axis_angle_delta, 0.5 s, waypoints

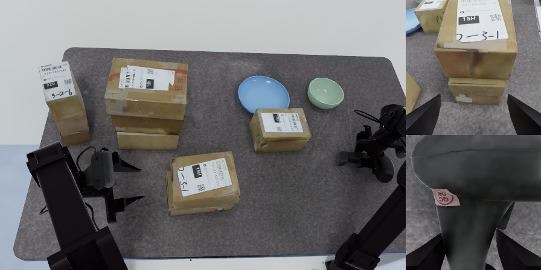R 332 -466 41, 2 1 -100, -98 21 -2, 48. L 201 241 195, 22 -83 -52, -97 -15 -17, 64. Camera -116 189 911, 53 -14 -84, -8 -99 11

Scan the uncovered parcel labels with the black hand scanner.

right position: -0.8 -0.1 -2.0; rotation: -0.18 0.87 -0.46 2.0; gripper: 0.3
left position: 0.0 0.1 -0.1; rotation: 0.61 0.49 -0.62 0.6; gripper: 6.4
